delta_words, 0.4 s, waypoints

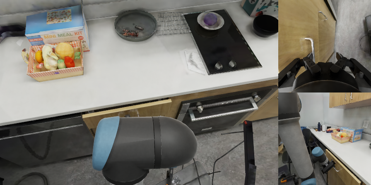R -51 1028 390, -8 90 43, 18 44 -88, 85. Camera 891, 0 86 51, 100 0 0

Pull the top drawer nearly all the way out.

R right 6 up 2 near 25 tipaway 0
